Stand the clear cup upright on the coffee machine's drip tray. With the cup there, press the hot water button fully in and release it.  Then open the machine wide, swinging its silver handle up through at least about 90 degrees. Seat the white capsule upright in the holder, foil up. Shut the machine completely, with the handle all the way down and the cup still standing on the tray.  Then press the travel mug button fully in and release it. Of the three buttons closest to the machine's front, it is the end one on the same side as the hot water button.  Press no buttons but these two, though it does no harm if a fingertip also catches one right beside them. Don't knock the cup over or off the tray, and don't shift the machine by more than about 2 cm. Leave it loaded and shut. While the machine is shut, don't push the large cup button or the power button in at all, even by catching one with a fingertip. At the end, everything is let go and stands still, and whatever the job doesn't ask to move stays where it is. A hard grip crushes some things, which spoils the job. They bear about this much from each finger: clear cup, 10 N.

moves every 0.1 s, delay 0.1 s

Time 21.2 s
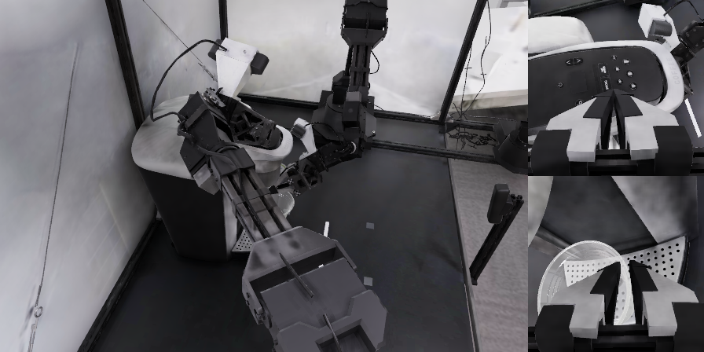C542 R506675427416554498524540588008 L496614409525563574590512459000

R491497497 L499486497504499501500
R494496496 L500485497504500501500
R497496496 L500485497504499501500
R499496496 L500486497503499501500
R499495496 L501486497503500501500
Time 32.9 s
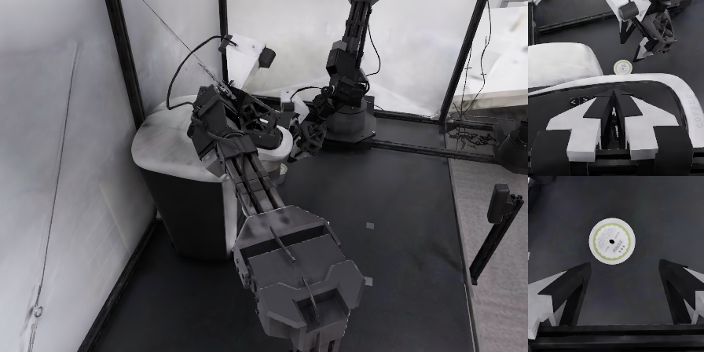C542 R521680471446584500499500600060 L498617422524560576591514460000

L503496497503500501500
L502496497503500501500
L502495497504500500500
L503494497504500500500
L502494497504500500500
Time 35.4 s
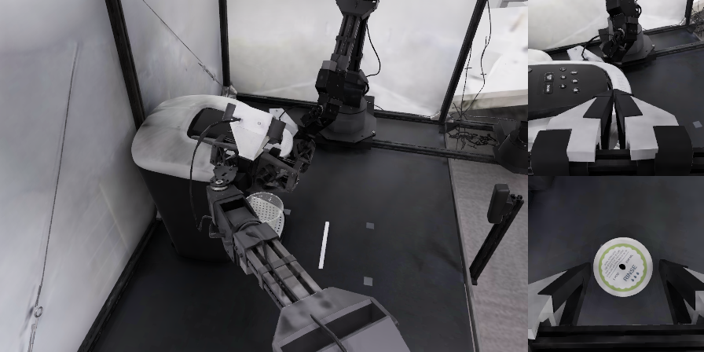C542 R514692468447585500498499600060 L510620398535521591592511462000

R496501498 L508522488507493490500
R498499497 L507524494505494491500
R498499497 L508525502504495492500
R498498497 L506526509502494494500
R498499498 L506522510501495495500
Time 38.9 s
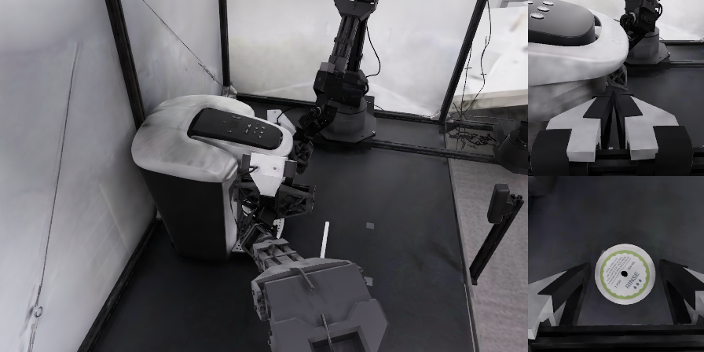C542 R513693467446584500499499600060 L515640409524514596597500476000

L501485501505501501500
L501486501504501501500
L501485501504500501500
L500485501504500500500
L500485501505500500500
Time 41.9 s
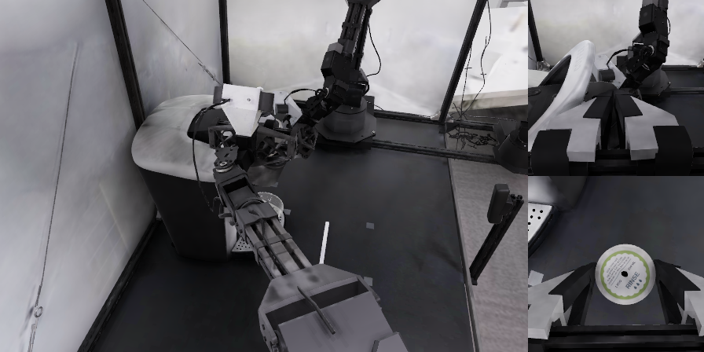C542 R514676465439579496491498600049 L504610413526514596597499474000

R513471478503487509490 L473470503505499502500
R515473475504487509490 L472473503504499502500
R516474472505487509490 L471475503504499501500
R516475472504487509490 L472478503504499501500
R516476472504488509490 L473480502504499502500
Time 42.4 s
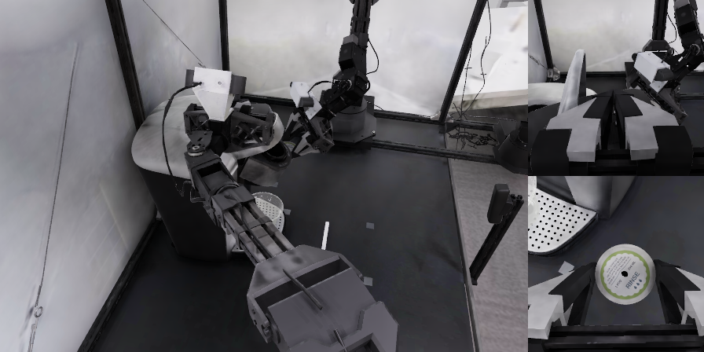C542 R519665456431572489475490596049 L495605416526513596596499473000

R517477471505489509490 L474482502504499502500
R519476469506489510490 L474482501504498502500
R514484478504492507490 L481483500504498502500
R513484477504494507490 L482483498504498502500
R514480474504494509490 L482485498504499501500
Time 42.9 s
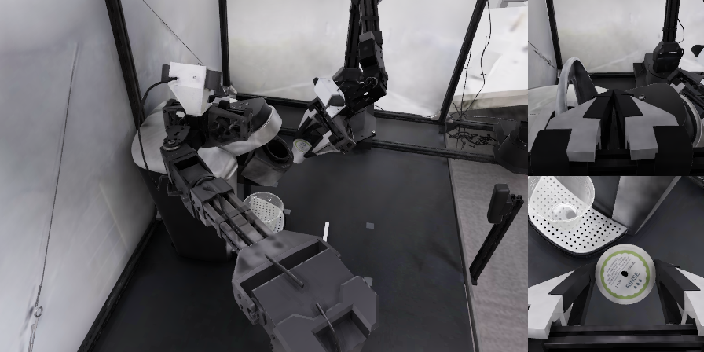C542 R525656446425564484464481591049 L487604418526513596596499474000

R518476469504492510490 L478485499504499501500
R515482477503494507490 L478487499503498502500
R514482477503496507490 L476488486503496502500
R515479474503496509490 L474490474503495501500
R520475468502495510490 L471489465503494502500
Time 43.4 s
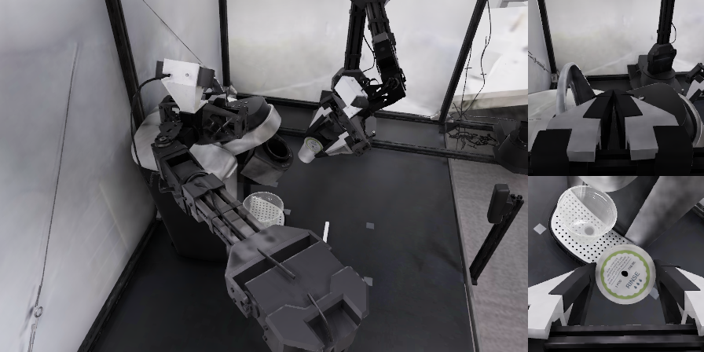C542 R531646435418555482461472588049 L484604416530512595595500470000

R516481476501496507490 L476489471503495502500
R514481477501498507490 L484488474503497502500
R514477474501500508490 L487490474503499502500
R517474469501500509490 L486491471503500502500
R514481478500499507490 L491488478504500502500
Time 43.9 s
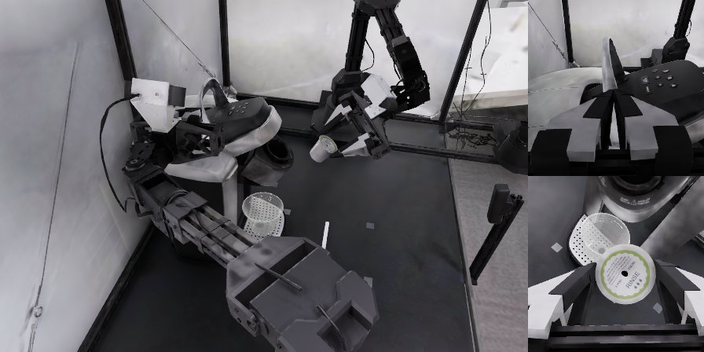C542 R536638425414547482463466587049 L474606408525513596597498475000

R503482477499503506490 L486492492504500503500
R495478473498507507490 L481496504504500503500
R493479475498507506490 L480497507504500502500
R486484480498506505490 L487491513504500502500
R481487484499506504490 L496486518504500502500
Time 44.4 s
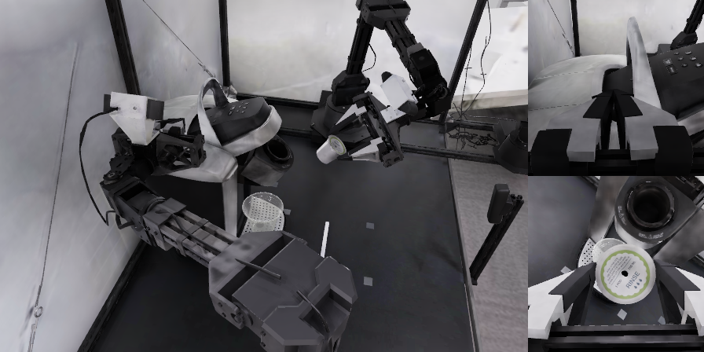C542 R536630414409539487472464589049 L466611408525513596597498475000

R481489487499505503490 L503484520504500502500
R486490492499504503490 L506483515504501502500
R492493495 L507482512504501502500
R497494498 L505481510504500502500
R499496499 L505481509504500502500
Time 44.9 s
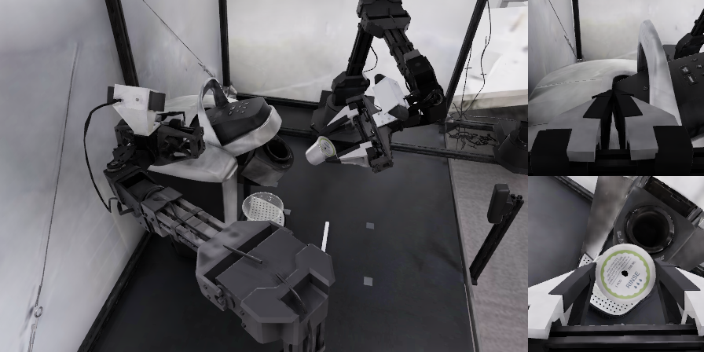C542 R531629411407537493478464591049 L466612415524513596597499476000

R499495499 L507480508505501502500
R500495499 L506481507505501502500
R499495499 L505480506504500502500
R500495499 L505481506504500502500
R499495499 L505481504504501502500
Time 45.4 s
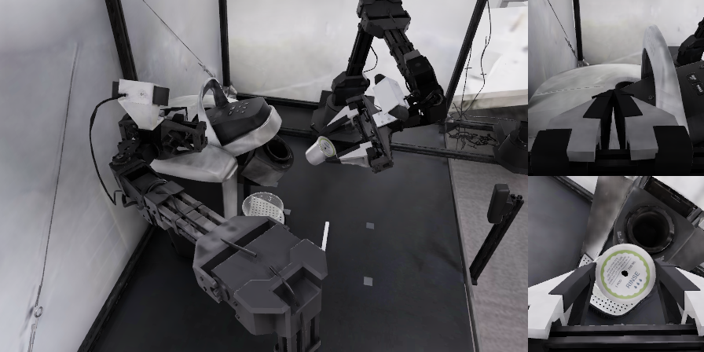C542 R531628411407537493478464591049 L467611419524513596597499476000

R499495499 L505481501504501502500
R499495499 L504481499504500502500
R499495499 L504480498504500502500
R499495499 L504480498504501502500
R499496500 L505480497504501502500
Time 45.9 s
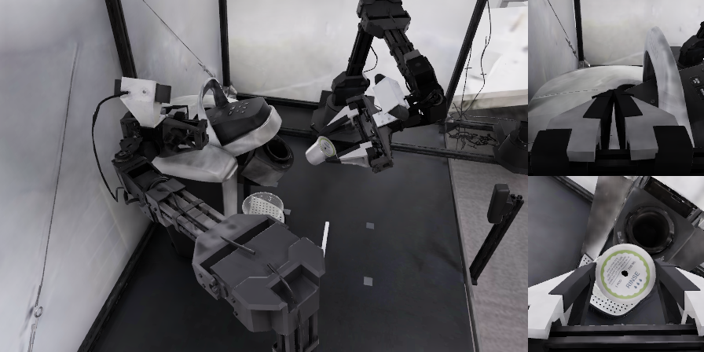C542 R531628411407537493478464591049 L467612420524513596597499476000

R499496499 L504480497504501502500
R500496499 L504481497504501502500
R499496499 L504481497504501502500
R499496499 L504480498504500502500
R499495500 L504481498504500502500
R499495499 L504481497504501502500
R499496499 L504480497504501502500
R499496499 L504480497504501502500
R499495499 L504480497505501502500
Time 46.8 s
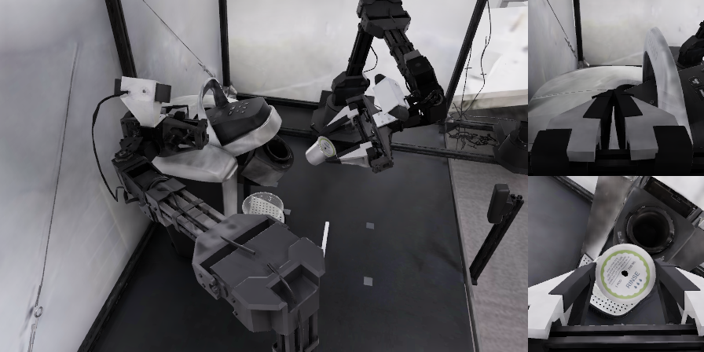C542 R531628411407537493478464591049 L467612420524513596597499476000

R499495500 L504480497505500502500
R499495499 L503481497504500502500
R499496500 L504481497504501502500
R499497500 L505481497504501502500
R500497500 L504481497504501502500
R499496500 L504482497504501502500
R500497500 L504481497504501503500
R499496500 L503481497504500502500
R499497500 L503481497504500502500
R500497500 L504481497504501502500
R499497500 L504481497504501502500
R491493502500499502490 L503482497504500502500
R481487505500500503490 L503481497504500502500
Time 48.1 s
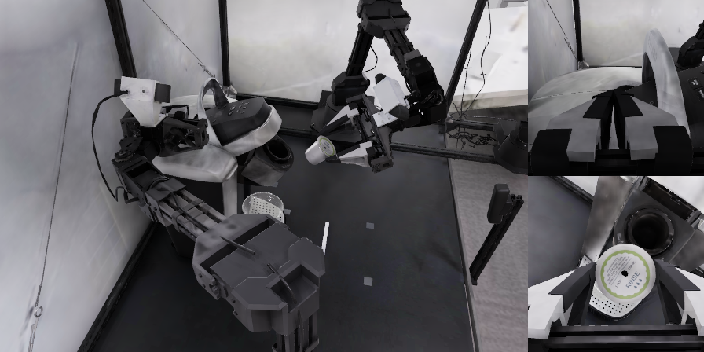C542 R531628410407536492478463590049 L467611420524513596597499476000

R473483509500500504490 L503481497504500502500
R470480512500501505490 L504481497504501502500
R473482512499500504490 L504481497504501502500
R477486510499500503490 L504481497504501502500
R481492509 L503482497504500502500
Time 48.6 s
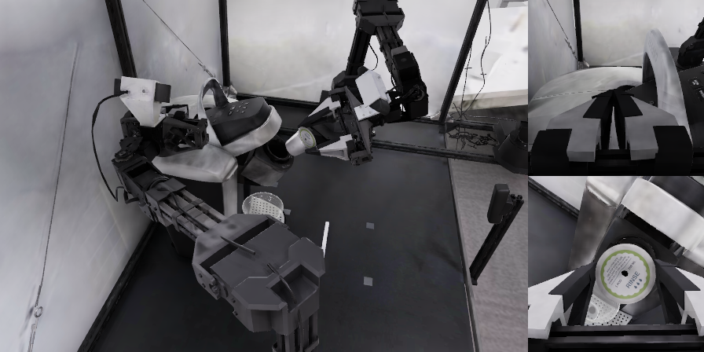C542 R520624412405531493481461590049 L467611420524513596597499476000

R484497508 L504481497504501502500
R488500507 L504481497504501502500
R491503506498500499490 L504481497504501502500
R493505506497500496490 L503481497504500502500
R494506506497500494490 L503481497504500502500
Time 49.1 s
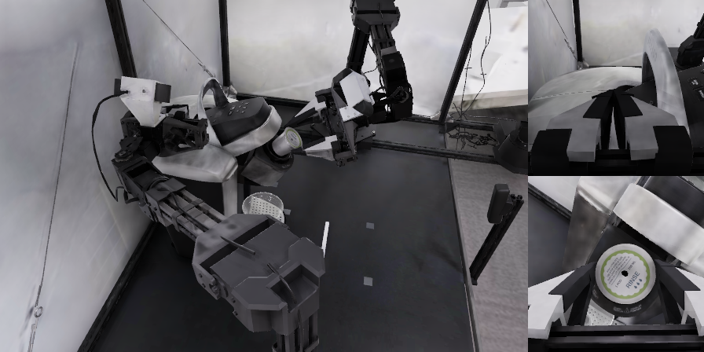C542 R514626414405531493480460590049 L467611420524513596597499476000

R493506506496500492490 L503481497504500502500
R493505506496500491490 L504481497504501502500
R493504506496500492490 L504481497504501502500
R496501505497500495490 L503481497504500502500
R497500504498500495490 L504481497504501503500
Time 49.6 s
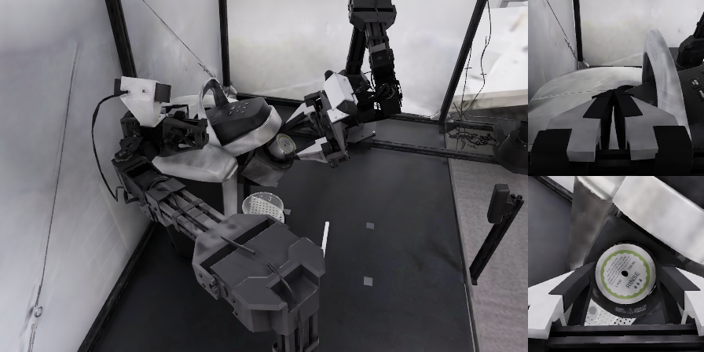C542 R511630415409541492477466591049 L467611420524513596597499476000

R498501504498500495490 L504481497504501502500
R496502504497499494490 L503481497504500502500
R497501504497499494490 L503481497504500502500
R499500503498499495490 L505482497504501502500
R501498503 L504481497504501502500
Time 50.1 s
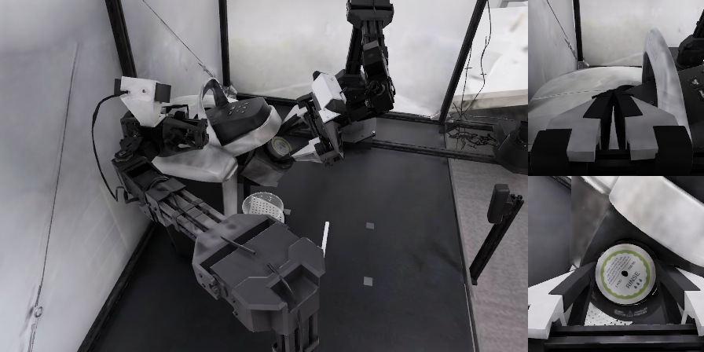C542 R510632416412548492475469592049 L467611420524513596597499476000

R501496502 L504481497504501502500
R501496502 L503481497504500502500
R501497502 L503481497504500502500
R501496502 L503482497504500502500
R502496502 L504481497504501502500
R501496502 L504481497504501502500
R501497502 L504481497504501502500
R501496502 L504482497504501502500
R502496502 L503481497504500502500
R501496502 L503481497504500502500
R501496502 L504481497504501502500
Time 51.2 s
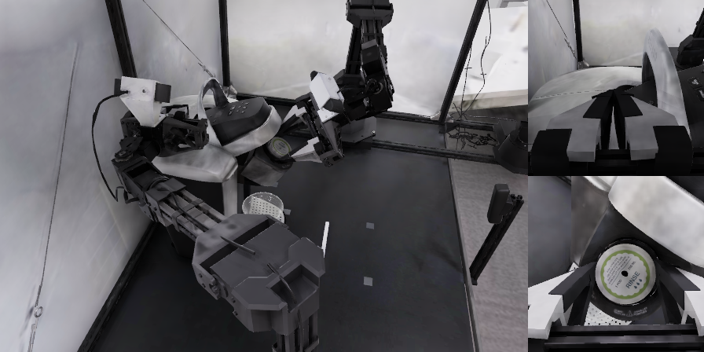C542 R510632416413548491474470592049 L467611420524513596597499476000

R501496502 L504481497504501502500
R501496502 L503481497504500502500
R501496502 L503481497504500502500
R501496502 L504481497504501502500
R501498501 L505481497504501502500
L503481497504500502500
L503481497504500502500
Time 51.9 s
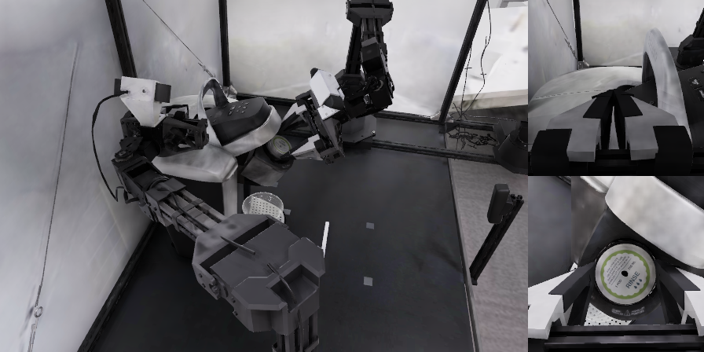C542 R510632416413549491474470592049 L467611420524513596597499476000

L504481497504501502500
L504481497504501502500
L503482497504500502500
L503482497504500502500
L504481497504501502500
R500499500500500501514 L504481497504501502500
R500500500500501500512 L503481497504500502500
R500499501500500500509 L503481497504500502500
L504482497504501502500
L504481497504501502500
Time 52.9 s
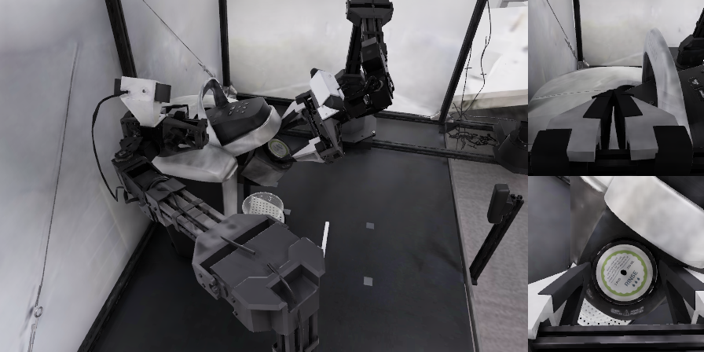C542 R510631416413548491474470592060 L467611420524513596597499476000

L503481497504500502500
L503482497504500502500
L504481497504501502500
L504481497504501502500
R509495501 L504480497504501502500
R518490502 L503481497504500502500
R528485503 L503481497504500502500
R535482503 L504481497504501502500
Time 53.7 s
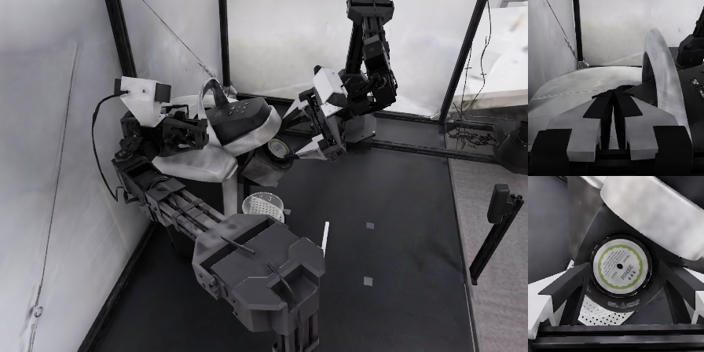C542 R513630417413549492474469592060 L467611420524513596597499476000

R534483507 L504481497504501502500
R531486508 L503482497504500502500
R525490509 L503482497504500502500
R519495508 L504481497504501502500
R515497506 L504481497504501502500
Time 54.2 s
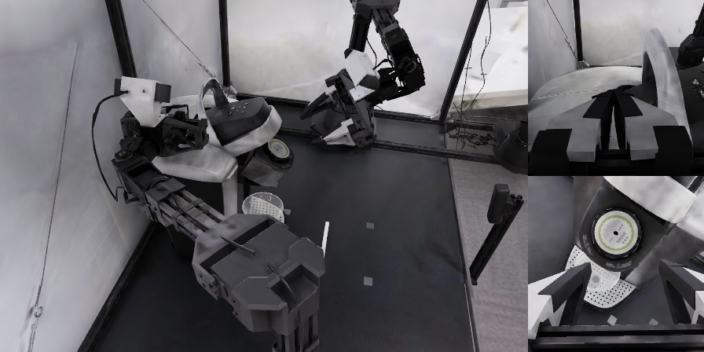C542 R526624421413549491473470592060 L467611420524513596597499476000

R513498505 L503481497504500502500
R512499504 L503481497504500502500
R511499504 L503481497504500502500
R511499503 L504481497504501502500
R511500503 L504481497504501502500
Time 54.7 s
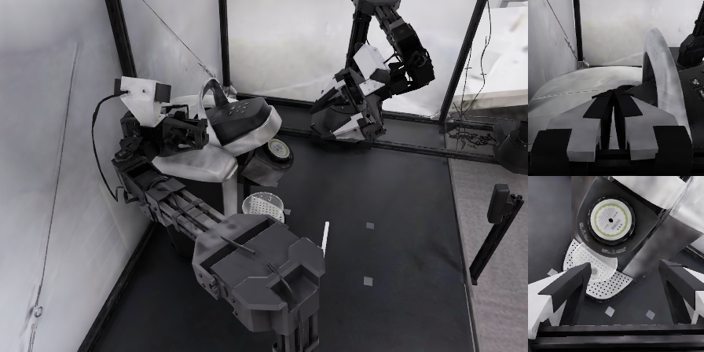C542 R530623424413549491474470592060 L467611420524513596597499476000

R510500503 L504481497504501502500
R508500502 L503481497504500502500
R505501501 L503481497504500502500
R503501500 L503481497504500502500
R502502499 L504481497504501502500
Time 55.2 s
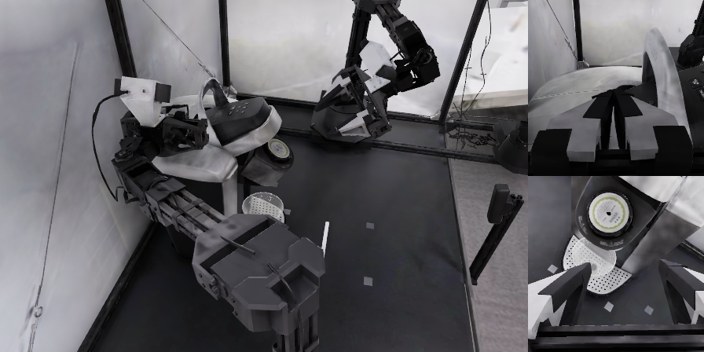C542 R532622425413549491473470592060 L467612420524513596597499476000

R502502499 L504481497504501502500
R502502499 L504481498504501502500
R502502499 L504481497504501502500
R502502499 L504481497504501502500
R502502499 L504481497504500502500
R502502499 L504481497504500502500
R502501499 L504481497504501502500
R502501499 L504480497504501502500
R502502499 L504480497504501502500
R502501499 L504480497505501502500
R502502499 L504481497505501502500
R502501499 L504481497504500502500
R503502498 L504481497504500502500
R503502498 L504481497504500502500
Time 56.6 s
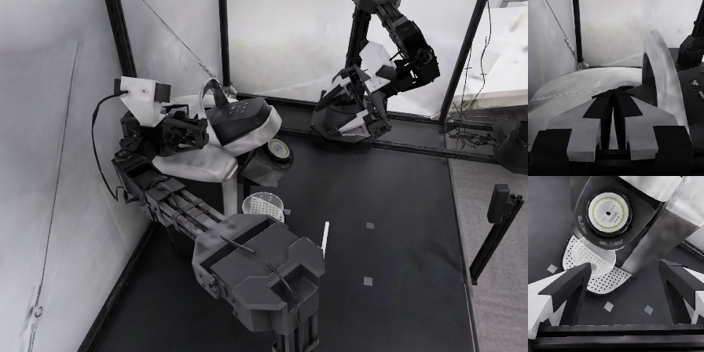C542 R532622425413549491474470592060 L467611420524513596597499476000

R503502498 L504481497504501502500
R502501499 L504482497504501502500
R503502498 L504481497504501502500
R502502499 L504482497504501502500
R502502499 L504481497504501502500
R501502499 L504481497504500502500
L504481497504500502500
R502502499 L504482497504501502500
R502501498 L505481497504501502500
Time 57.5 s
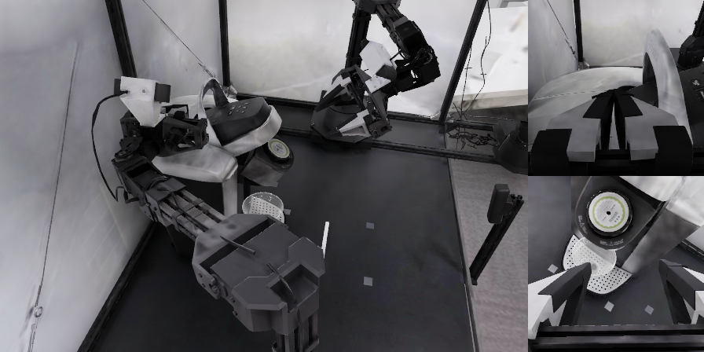C542 R532622425413549491474470592060 L467611420524513596597499476000

R501502499 L504481497504501502500
L504481497504501502500
L504481497504501502500
R501502499 L514473494505501503500
L525464491507501504500
L537460488507501504500
L544459486506502503500
L535466488505502502500
L542471489505503502500
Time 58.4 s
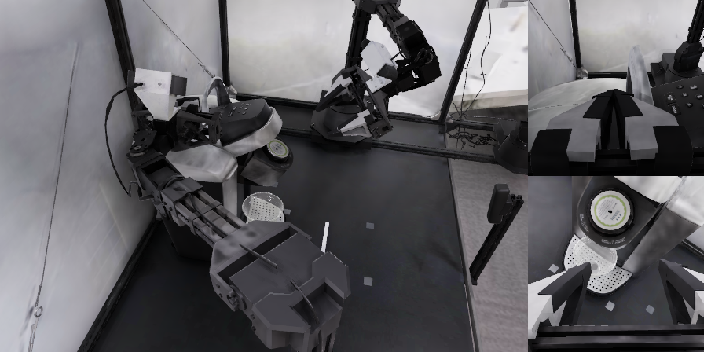C542 R533622425413549490473471592060 L475605418523511597597501477000

L550475488505503502500
L544478490504503502500
L547483490504504501500
L548489488504503501500
L541489490504503501500
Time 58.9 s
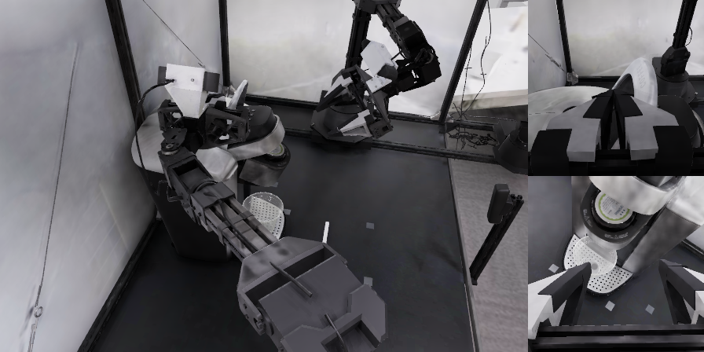C542 R533622425413549491474471592060 L487603415522511597597502478000

L542492490504504501500
L541498488503502501500
L533497489503502501500
L534501489503502501500
L534507488503501501500
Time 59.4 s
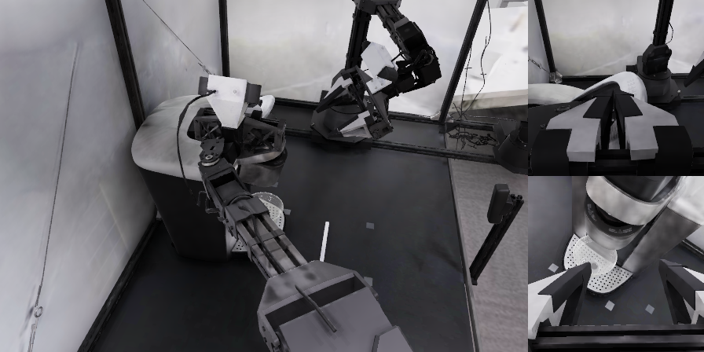C542 R533623425413549491474470592060 L501606412524510597597502476000

L527504490503501500500
L525506491503502500500
L522511491503501500500
L521515491503501500500
L519515492
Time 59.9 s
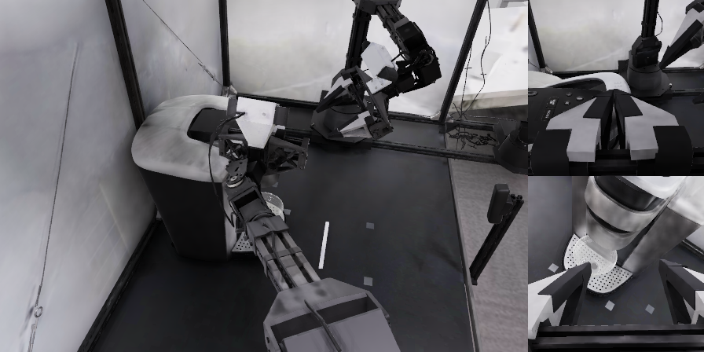C542 R533623425413549491474470592060 L511614410524510596597504475000

L513512494
L509511495
L507511496
L505511497
L504510497
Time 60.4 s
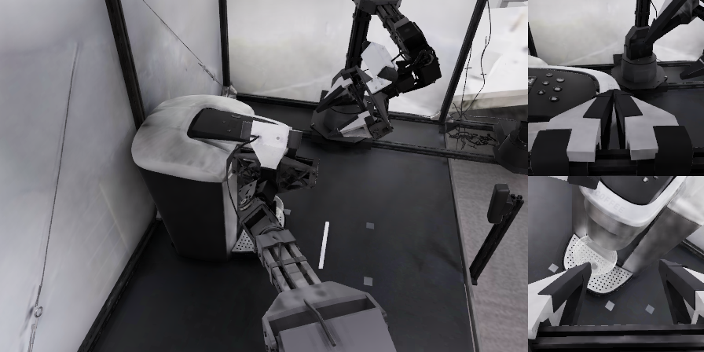C542 R533623425413549491474470592060 L515622409525509596597504475000

L503509497
L502504497
L502503498
L502502498
L501502498
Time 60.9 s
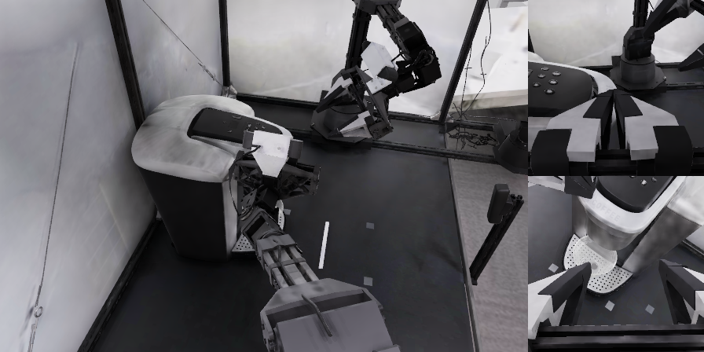C542 R533623425413549491474470592060 L516625408525507597597504475000

L501489497
L501476495499502500500
L500467494498508504500
L499456494498514508500
L492454494496514511500
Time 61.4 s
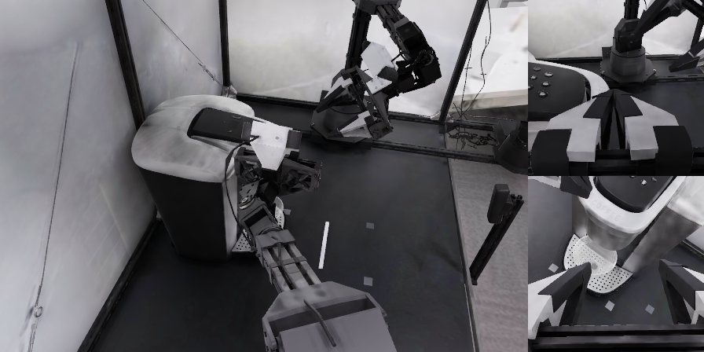C542 R533623425413549491474470592060 L517621407533515593594501466000

L489457494493512514500
L485464495491508516500
L481471497489505516500
L480479498488501515500
L483482499490499513500
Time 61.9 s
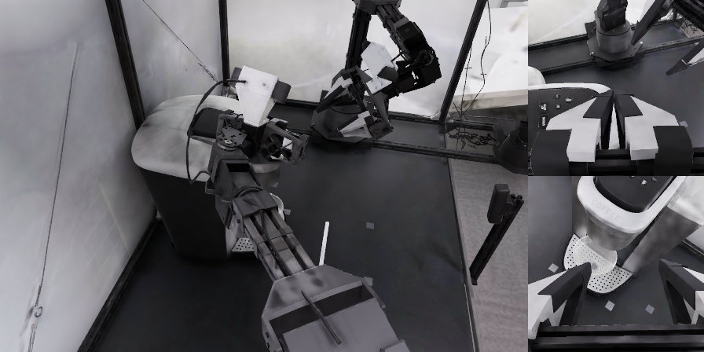C542 R533623425413549491474470592060 L511612406540536584589508454000

L486483499493498511500
L491484498497499507500
L494485498498499506500
L493485499498497506500
L492484499497497506500
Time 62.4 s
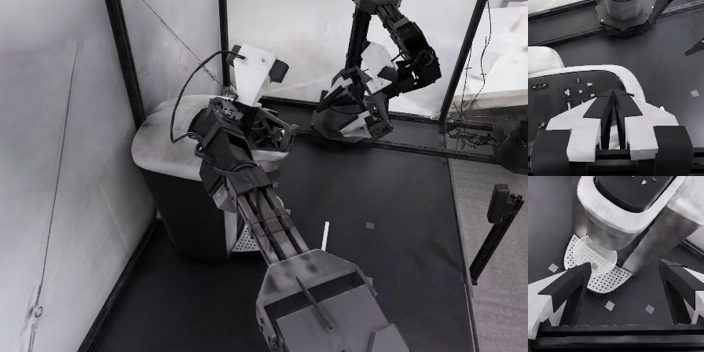C542 R533623425413549491474470592060 L506611406533552579589512455000

L494483499497497506500
L496484499498498506500
L499485498500499504500
L501486498502500502500
L502485498503501501500
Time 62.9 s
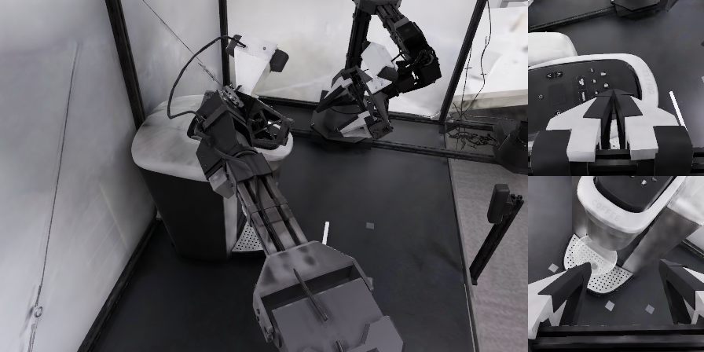C542 R533623425413549491474470592060 L503610406526560576590514458000

L502486498503501501500
L502486498504500501500
L501486498504500501500
L501486498504500501500
L502486498503500501500
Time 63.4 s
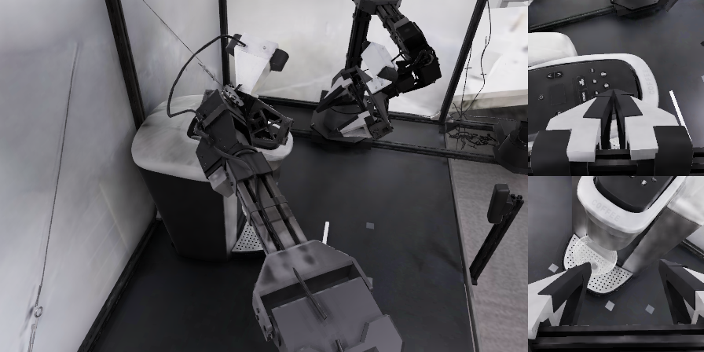C542 R533623425413549491474470592060 L503610406526560575590514458000

L502486498503500501500
L502486498504500501500
L503485498504501501500
L503485498504500500500
L502485498504500500500
L502486498504500500500
L502486498504500500500
L502486498504500501500
L502486498504500501500
